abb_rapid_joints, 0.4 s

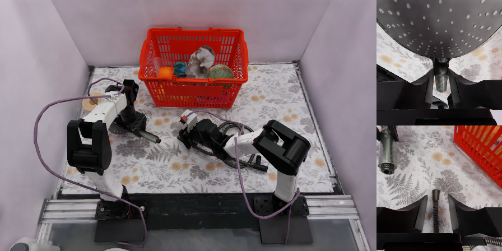R joints 51 106 45 37 1 0, 301 61 60, 59 70 -41, 77 -64 0, 46. L joints -7 100 75 -63 -5 -69, 305 251 88, 4 9 -99, 88 -48 0, 31. Camera -185 28 947, 51 1 -86, -1 -100 -3
T_ROB_R: MoveAbsJ [51.0,106.4,45.1,36.9,0.6,0.4], vmax, fine, tool0;
T_ROB_R: g_MoveTo 45.9;
T_ROB_L: MoveAbsJ [-7.3,100.1,74.8,-63.1,-5.5,-68.8], vmax, fine, tool0;
T_ROB_L: g_MoveTo 31.4;

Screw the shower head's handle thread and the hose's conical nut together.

T_ROB_R: MoveAbsJ [52.1,112.8,48.2,38.9,1.9,1.0], vmax, fine, tool0;
T_ROB_R: g_MoveTo 40.4;
T_ROB_L: g_MoveTo 0.0;
